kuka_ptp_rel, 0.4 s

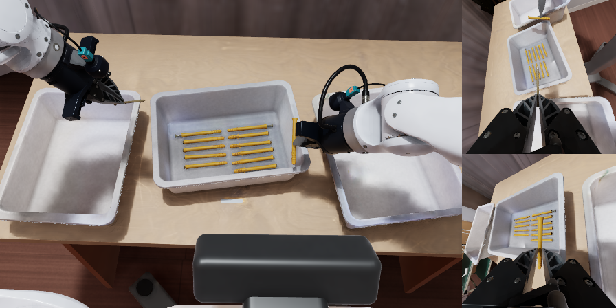R joints 5 -30 -28 -110 139 22 -22, 430 -93 140, 32 51 -80, 13 -86 -49, 6. L joints -46 -37 64 -90 -53 -8 -53, 457 240 235, 17 -47 -87, -96 11 -25, 3. Camera -10 32 835, 51 1 -86, 1 -100 0

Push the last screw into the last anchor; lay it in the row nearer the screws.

R: PTP_REL {A1 -7.75, A2 -8.84, A3 1.66, A4 0.75, A5 -12.51, A6 -15.29, A7 10.41}
R: GRIP(0.0)
L: PTP_REL {A1 3.12, A2 -1.81, A3 -7.80, A4 -0.53, A5 18.92, A6 -18.73, A7 12.26}
L: GRIP(0.0)
